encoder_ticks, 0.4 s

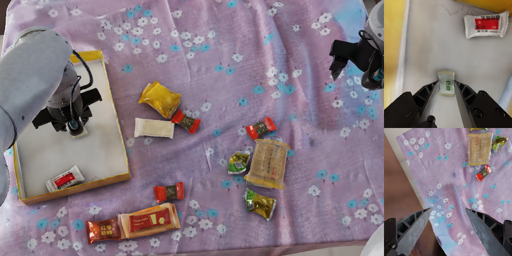R joints 54 -63 -121 -105 6 -32 4, 294 -444 157, 0 0 -100, 71 71 0, 66. L joints 2 -89 51 -44 0 -44 -42, 516 88 27, -1 6 -100, -5 100 6, 27. Camera 100 2 825, 34 -17 -93, -44 -90 0
2665,1330,675,857,2119,1686,2098,66,2073,1041,2629,1548,2048,1550,1567,27

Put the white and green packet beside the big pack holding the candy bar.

2665,1330,675,857,2119,1686,2098,65,2053,1049,2626,1521,2038,1556,1556,22
